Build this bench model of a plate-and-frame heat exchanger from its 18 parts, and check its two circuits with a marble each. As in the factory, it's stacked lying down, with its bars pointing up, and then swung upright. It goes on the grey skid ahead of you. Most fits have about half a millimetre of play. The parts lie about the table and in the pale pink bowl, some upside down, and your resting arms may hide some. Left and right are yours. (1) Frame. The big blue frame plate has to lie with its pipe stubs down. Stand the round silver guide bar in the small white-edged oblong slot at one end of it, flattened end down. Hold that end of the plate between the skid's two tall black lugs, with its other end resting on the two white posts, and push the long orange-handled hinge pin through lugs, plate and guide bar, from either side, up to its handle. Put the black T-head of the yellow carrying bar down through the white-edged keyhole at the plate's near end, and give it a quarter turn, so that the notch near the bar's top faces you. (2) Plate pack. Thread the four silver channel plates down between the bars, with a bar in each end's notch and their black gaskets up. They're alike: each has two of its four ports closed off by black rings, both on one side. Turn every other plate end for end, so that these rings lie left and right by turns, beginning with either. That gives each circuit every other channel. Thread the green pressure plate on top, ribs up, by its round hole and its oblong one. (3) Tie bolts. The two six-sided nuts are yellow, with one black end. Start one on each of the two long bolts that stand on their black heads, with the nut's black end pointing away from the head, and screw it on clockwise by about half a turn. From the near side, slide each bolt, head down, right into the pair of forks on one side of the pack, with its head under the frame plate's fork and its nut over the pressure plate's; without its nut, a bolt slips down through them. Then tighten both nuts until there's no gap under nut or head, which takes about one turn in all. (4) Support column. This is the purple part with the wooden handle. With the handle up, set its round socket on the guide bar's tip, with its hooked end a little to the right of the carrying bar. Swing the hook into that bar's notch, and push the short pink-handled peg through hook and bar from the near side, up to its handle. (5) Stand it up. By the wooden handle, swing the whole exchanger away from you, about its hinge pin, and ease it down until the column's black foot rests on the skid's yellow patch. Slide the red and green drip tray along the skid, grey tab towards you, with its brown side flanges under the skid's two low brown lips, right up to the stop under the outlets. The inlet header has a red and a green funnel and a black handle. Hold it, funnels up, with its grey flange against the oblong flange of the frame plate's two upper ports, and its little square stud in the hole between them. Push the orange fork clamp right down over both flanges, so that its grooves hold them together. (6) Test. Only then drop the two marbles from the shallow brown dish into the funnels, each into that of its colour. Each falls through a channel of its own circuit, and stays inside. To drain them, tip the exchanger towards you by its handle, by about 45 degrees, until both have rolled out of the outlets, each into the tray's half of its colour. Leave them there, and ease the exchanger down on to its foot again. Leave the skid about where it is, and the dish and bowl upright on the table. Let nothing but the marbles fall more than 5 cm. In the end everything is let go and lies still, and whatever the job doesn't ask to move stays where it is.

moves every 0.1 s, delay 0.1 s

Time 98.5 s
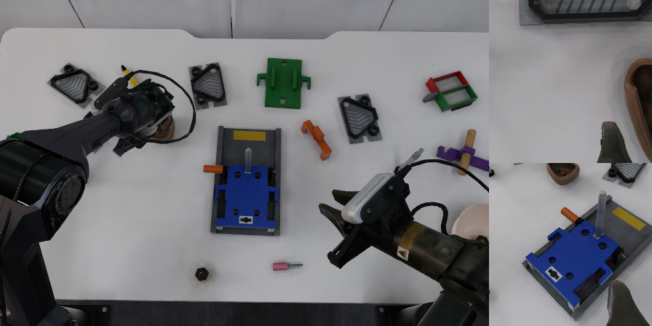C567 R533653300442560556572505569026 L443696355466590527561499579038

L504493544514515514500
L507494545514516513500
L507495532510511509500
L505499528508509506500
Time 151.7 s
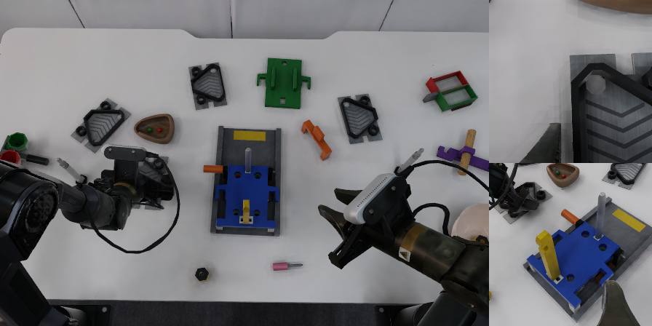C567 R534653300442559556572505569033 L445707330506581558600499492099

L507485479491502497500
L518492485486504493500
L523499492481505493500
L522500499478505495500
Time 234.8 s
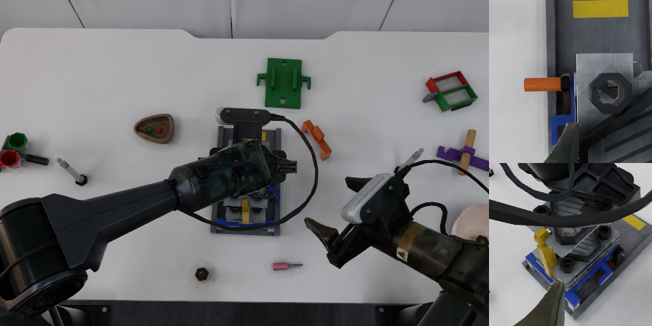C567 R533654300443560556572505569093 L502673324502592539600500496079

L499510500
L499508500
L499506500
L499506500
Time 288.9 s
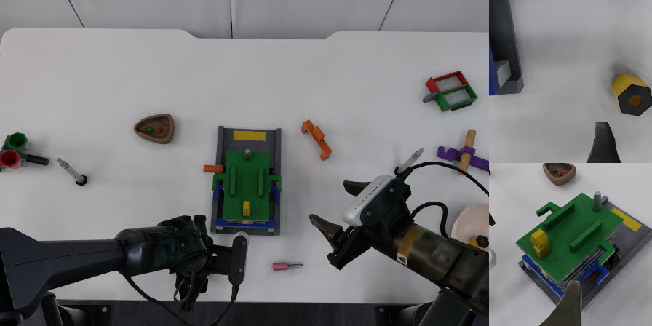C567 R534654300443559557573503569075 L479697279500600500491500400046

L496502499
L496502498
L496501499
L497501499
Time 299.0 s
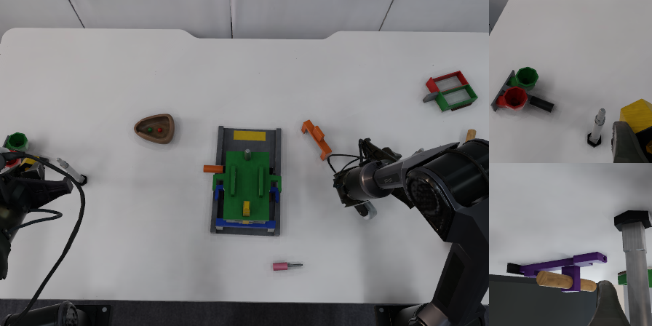C567 R590702334569560541448502585039 L412653314484561578598499520025

R505506505
R504504505
R504505505
R505505506
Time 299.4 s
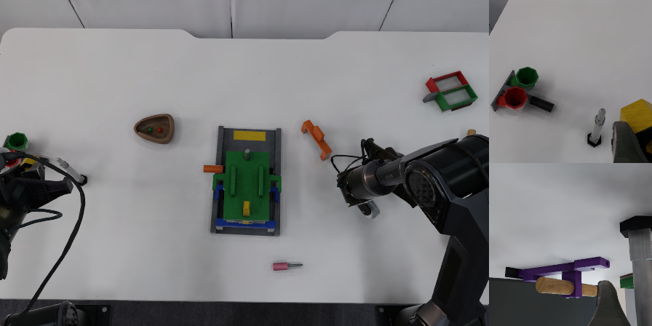C567 R592703335569559541448502585039 L412653314484561578598499520025

R505505506
R504504506
R502502506
R500501505
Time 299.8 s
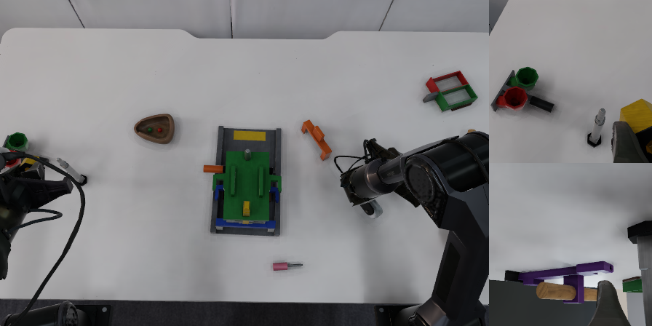C567 R594705335569560541448502585039 L412653314484561578598499520025

R499500505
R498500504
R498500504
R498500504
R498500504
R499500503
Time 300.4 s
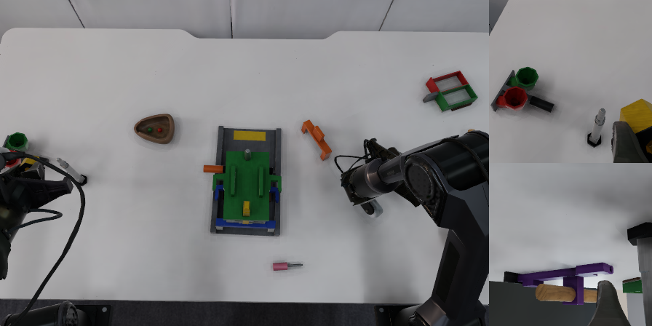C567 R594705336569560541448501586039 L412653314484561578598499520025

R499500502
hold
R500500501501500500461
R500500500500500500461
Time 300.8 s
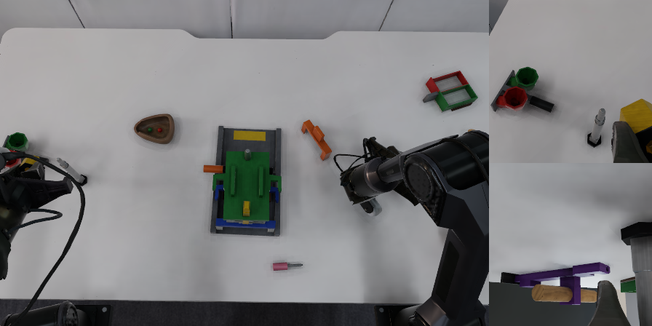C567 R593705337569559541448501585024 L412653314484561578598499520025

R500500500500500500477
R500499500500500500488
R500499500500500500488
R501500499500500500488
R500499500
R500499500
R501500500
hold
R500488499
R500476499499499499490
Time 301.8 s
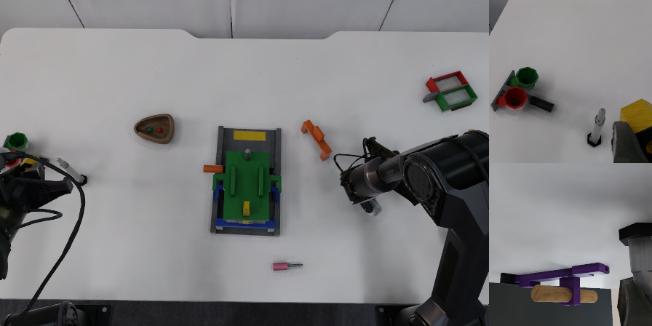C567 R593705337569560542448500585013 L412653314484561578598499520025

R489464502501495500490
R480458503502492500490
R464457507504488501490
R454458509504485501490
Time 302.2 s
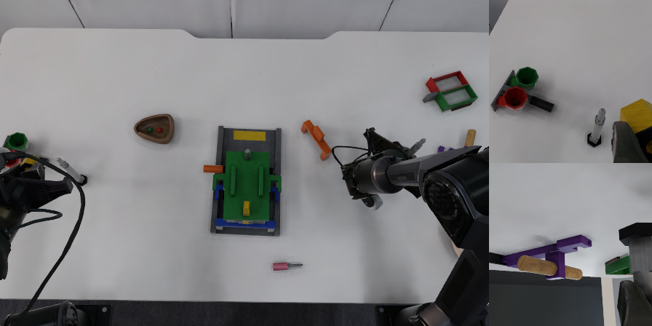C567 R587693339564560549442497581013 L412653314484561578598499520025

R454463508504486501490
R458467508504488501490
R462471507504489501490
R475479505503493500490
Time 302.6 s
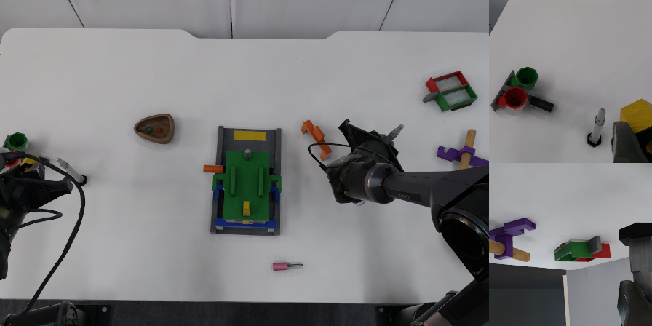C567 R571684342553560560429492570013 L412653314484561578598499520025

R474480504503493500490
R470478504503492500490
R463475504503490501490
R474480503503493501490
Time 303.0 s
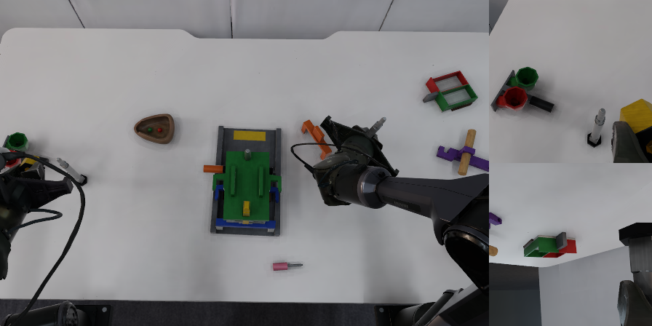C567 R561679344545559567422490562013 L412653314484561578598499520025

R473481501502493500490
R469480501502492500490
R462477501503490501490
R473481500503493501490
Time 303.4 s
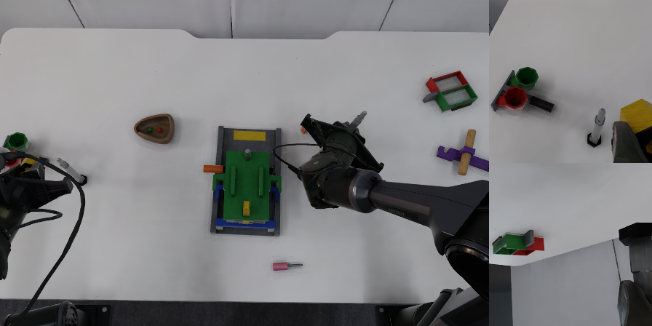C567 R550675344538559572417488554013 L412653314484561578598499520025

R472482499503493501490
R469481498502493501490
R461478498502491501490
R472483498502494500490
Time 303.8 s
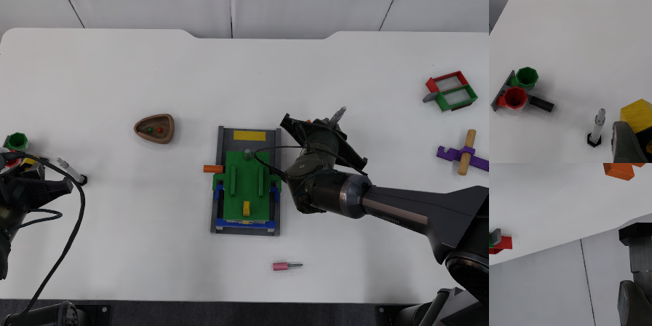C567 R539671344529558576412485545013 L412653314484561578598499520025

R472484496502493500490
R469485495501493500490
R462484494501491500490
R471488495501493499490
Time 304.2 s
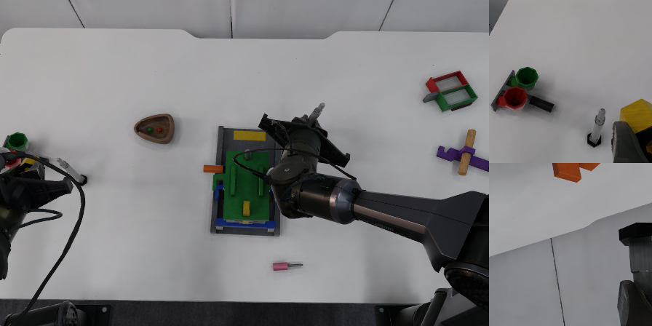C567 R528666343521557579409483537013 L412653314484561578598499520025

R471490494501493499490
R468490493501493499490
R461489492501491499490
R471491493501494499490
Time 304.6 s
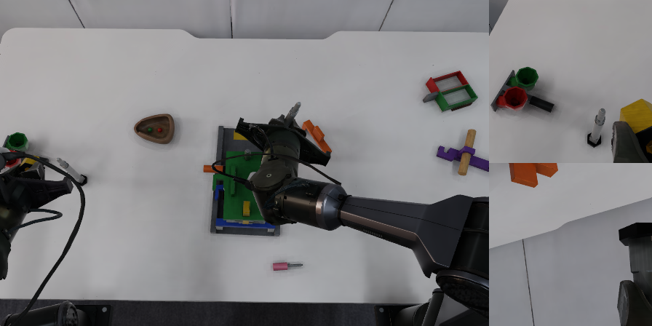C567 R517663341513557581406482528013 L412653314484561578598499520025

R471492492500494499490
R468492491500493499490
R460492489500491499490
R471494491501494499490
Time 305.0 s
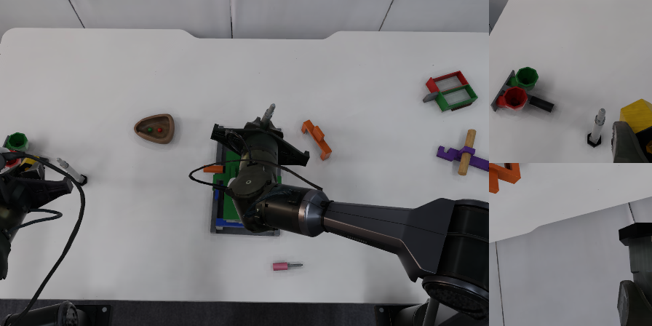C567 R506661338506557582404482519013 L412653314484561578598499520025

R470496491501494498490
R467497490500494498490
R460496488500492498490
R471496490500494498490
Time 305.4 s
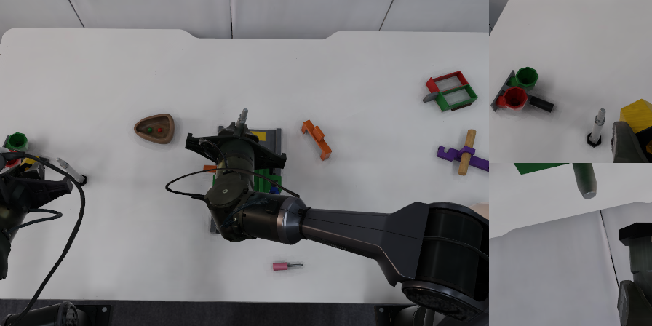C567 R495661336500557582402483512013 L412653314484561578598499520025

R471499490500494498490
R468502489500494497490
R461504487501493497490
R471503490501495498490
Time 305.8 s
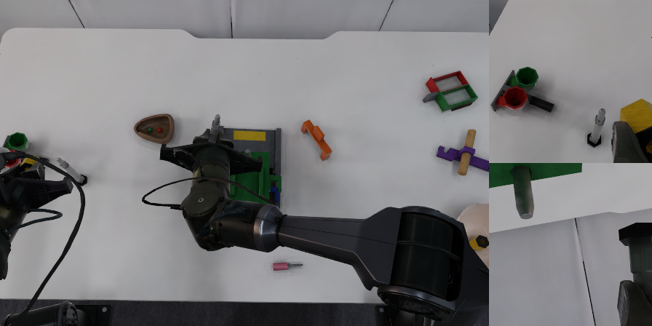C567 R484662332495557582401485504013 L412653314484561578598499520025

R472507491500495497490
R470511492500495497490
R464514490500494496490
R474510491500496497490
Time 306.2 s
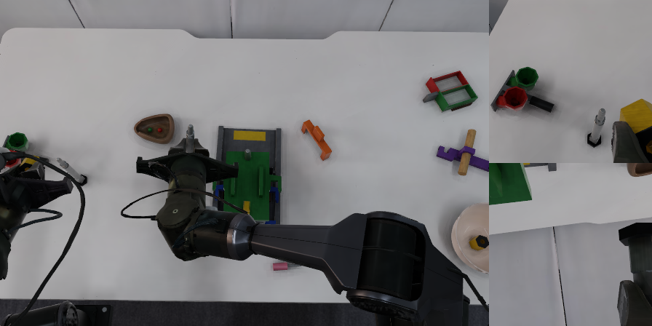C567 R473667330491557582401488498013 L412653314484561578598499520025

R477515494500497497490
R477521496500497496490
R473527497500497495490
R481519497500498496490
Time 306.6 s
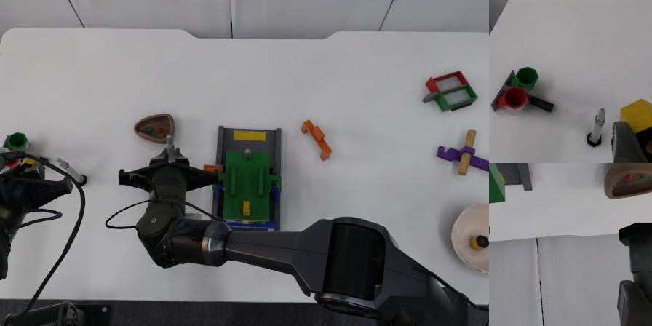C567 R465674329490558581401491494013 L412653314484561578598499520025

R485522499500498496490
R488526503500499496490
R486532506500500496490
R491537510500501496490
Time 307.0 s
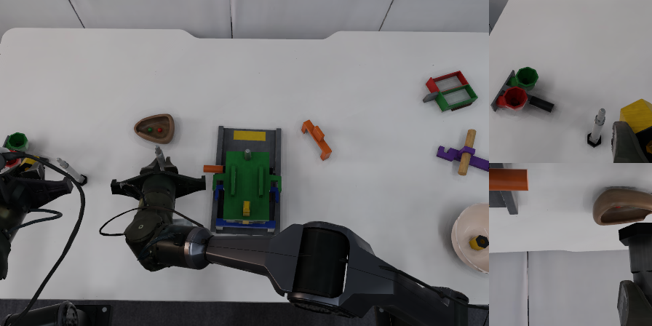C567 R460685329491559580400496492013 L412653314484561578598499520025

R497535512500502496490
R500527511500502497490
R501520511
R501515510500501500490
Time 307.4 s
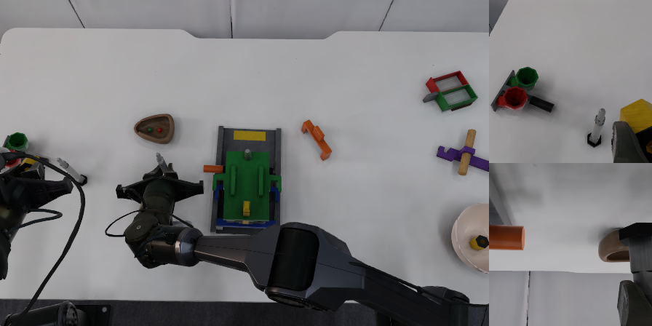C567 R461697332497560580400501495013 L412653314484561578598499520025

R500512508501501500490
R498510505
R497508503
R496505502
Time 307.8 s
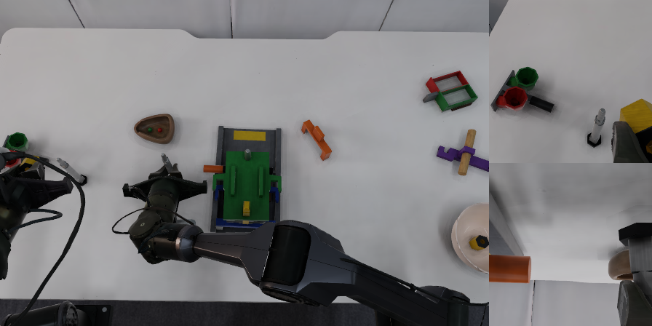C567 R462702333499560580400503496013 L412653314484561578598499520025

R496504502
R496501502
R496501502
R496502502
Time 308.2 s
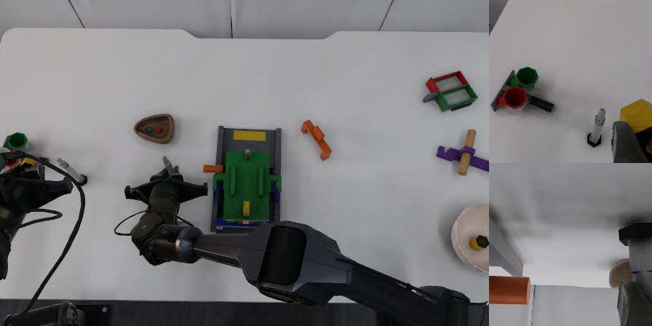C567 R462705333499560580400503496013 L412653314485561578598499520025

R496502502
R496500502
R497499502
R497499501
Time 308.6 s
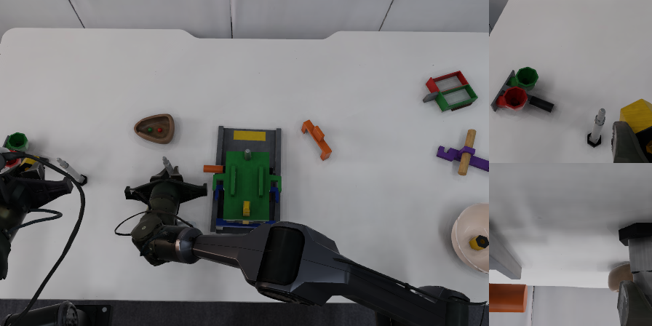C567 R461706333498560580400502496013 L412653314484561578598499520025

R497499501
R497499501
R498499501
R498499501
hold
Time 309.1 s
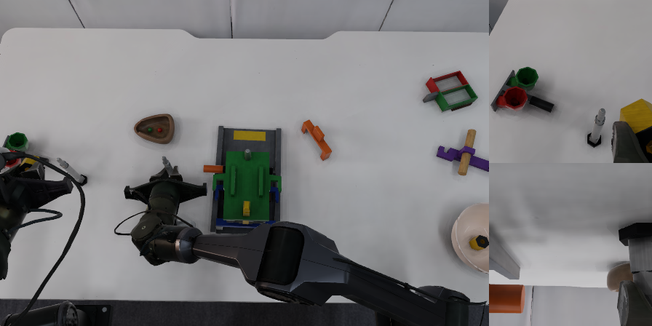C567 R461706334498560580400502496013 L412653314485561578598499520025

hold
hold
L506501504497498493490
L511501509494496486490
L515500512492493481490
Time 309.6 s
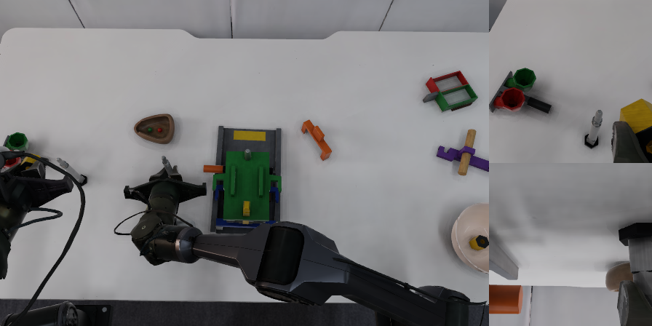C567 R461706334497559580400502496013 L413651315487561578597493522025

L516504512489492479490
L517506511488490479490
L517507511487490480490
L519507510486488481490
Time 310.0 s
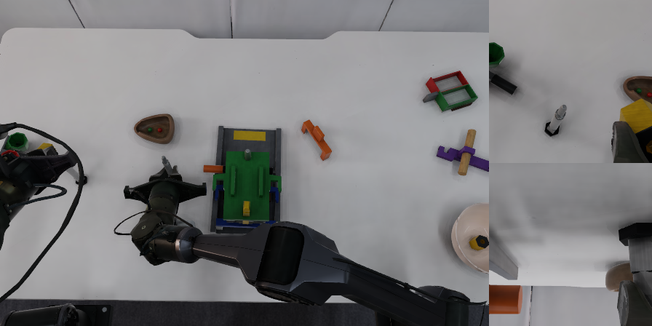C567 R461706334497559580400501496013 L419651320496571570591473532025

L519506510485488482490
L519506509485487483490
L519507508484487484490
L520508507484486485490
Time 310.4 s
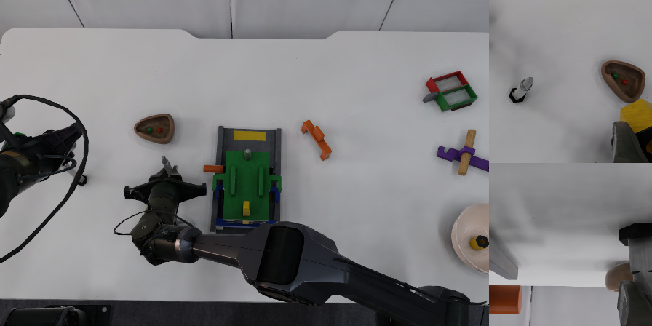C567 R461706334497559580400501496013 L426652324503581559578462549025

L521508507484485486490
L521509506483484488490
L521509506482484489490
L522510504482484491490
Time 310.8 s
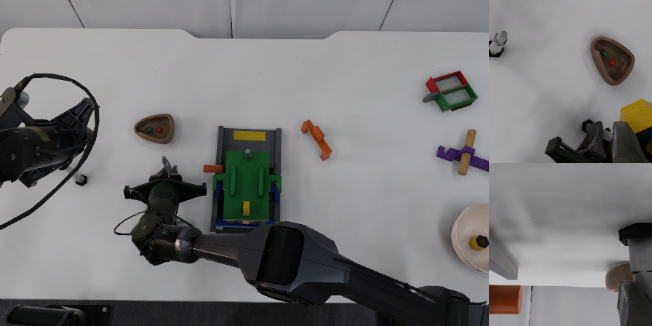C567 R461706334497559580400501496013 L434653328508588546562459567025

L522511503482483492490
L523512502482482493490
L522512502482481495490
L523514500482481496490
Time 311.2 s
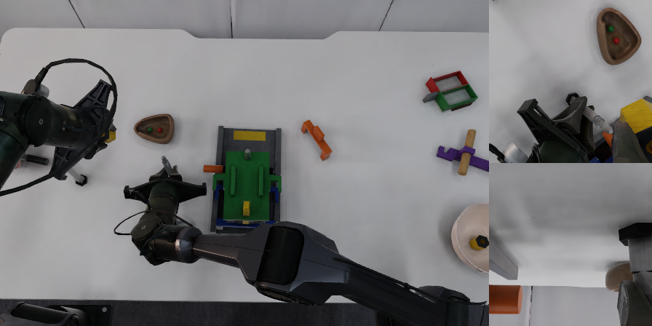C567 R461706334497559580400501496013 L443655330511594532544467584025

L523515499482481498490
L524518498482480499490
L524520498482480501490
L524525500484480502490
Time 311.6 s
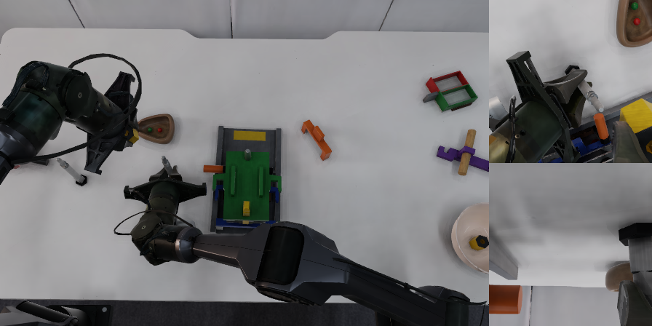C567 R461706334497559580400501496013 L452659332510598517523481595025

L522527501487482502490
L519525501490485503490
L511524498491489504490
L504522495492493504490
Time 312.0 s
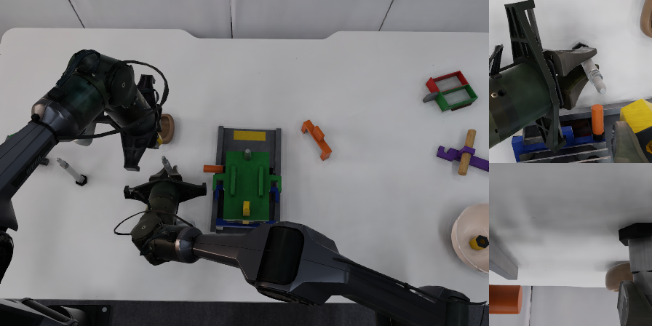C567 R461706334497559580400501496013 L461666333507599508506491599025

L499520492493495504490
L498517492494496504490
L497514492495497504490
L496515493495499504490
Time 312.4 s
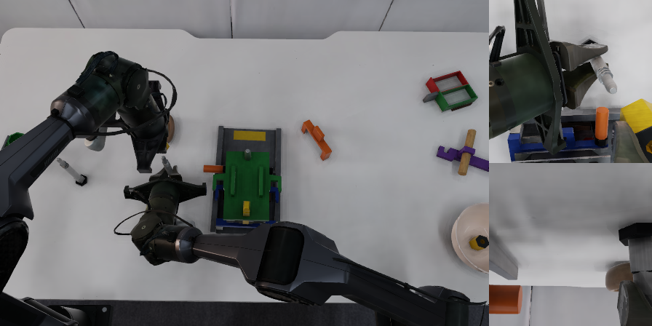C567 R461706334497559580400501496013 L462670333506600504501496600025

L495515494496500504490
L495516494497500503490
L495516494497500503490
L496514495497500503490
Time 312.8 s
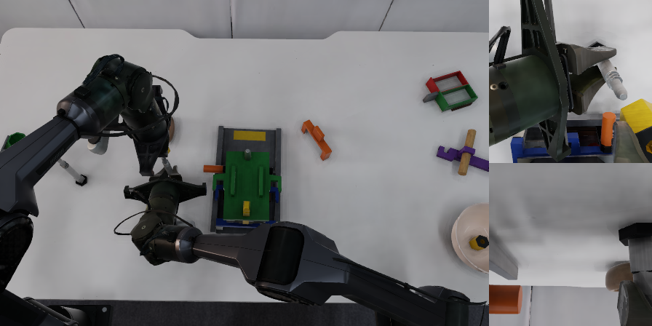C567 R461706334497559580400501496013 L462673332505600502501498600025

L496511496497500503490
L495508495498500503490
L495507495498500503490
L495506495498500503490
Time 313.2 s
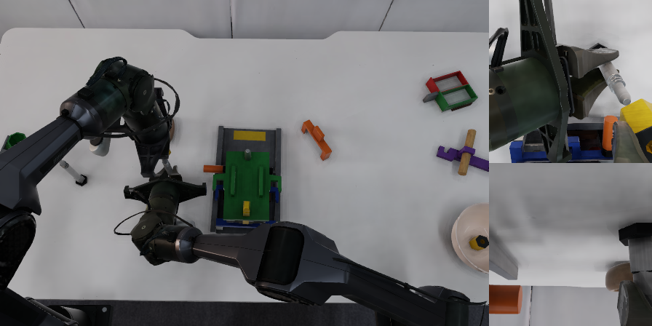C567 R461706334497559580400501496013 L462675332505600502501498600025

L495506496498500502490
L496505496
L497504497
L498502499
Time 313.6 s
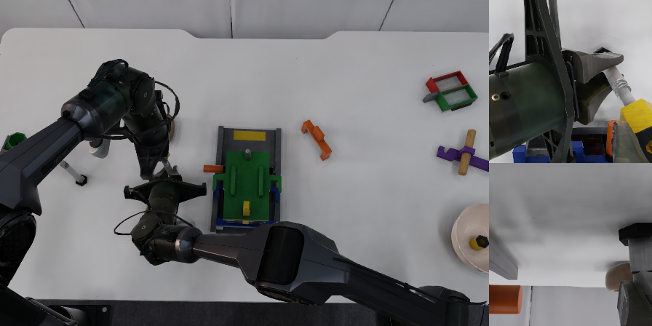C567 R461706334497559580400501496013 L461676331503600501501499600025

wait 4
L499501499499499500490
L498502498498498500490
L498503498
L498503499
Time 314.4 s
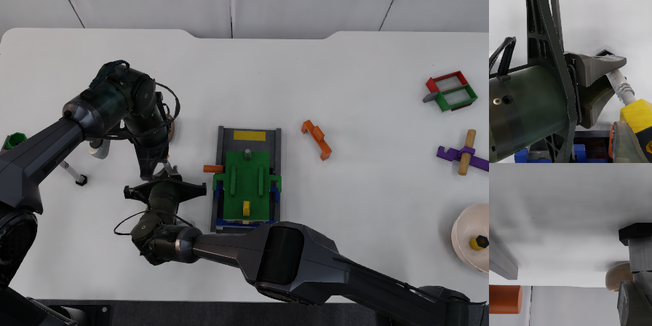C567 R461706334497559580400501496013 L461676331503600500501500600025

L499503500
L500504501
L500504501
L501504501
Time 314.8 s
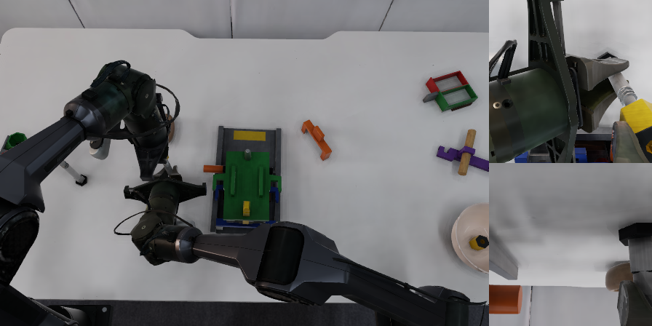C567 R461706334497559580400501496013 L460677331502600499501501600025

L500505500
L500506500
L500507499
L500507500
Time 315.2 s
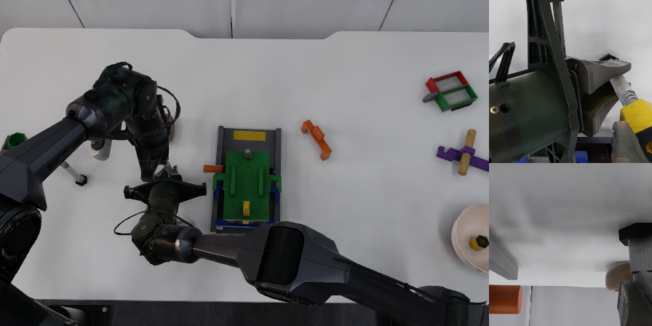C567 R461706334497559580400501496013 L460679331502600499501501600025

L500505500
L501503500
hold
hold
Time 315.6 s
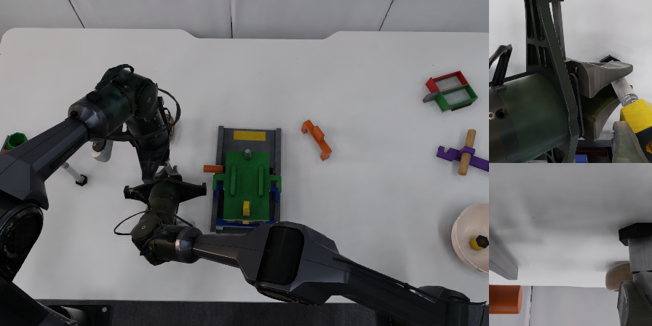C567 R461706334497559580400501496013 L460680331502600499500501600025

L500505500
L500509500
L500509500
L500510500
L500509500
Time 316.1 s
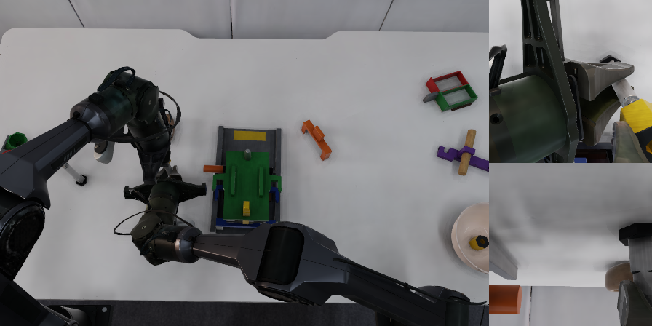C567 R461706334497559580400501495013 L460683331502600499500501600025

L500507500
L500508500
L500509499
L500507499
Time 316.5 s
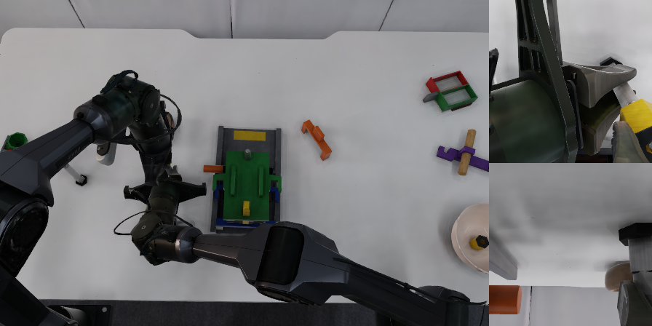C567 R461706334497559580400501495013 L461685331502600499500501600025

L499504499
L499503499
L499503499
L499503499
L499503499
L499503499
L499503499
L499502499
L499502499
L499502499
L499502499
L499502499
L499502499
L499502499500508501490
L499503499501516501490
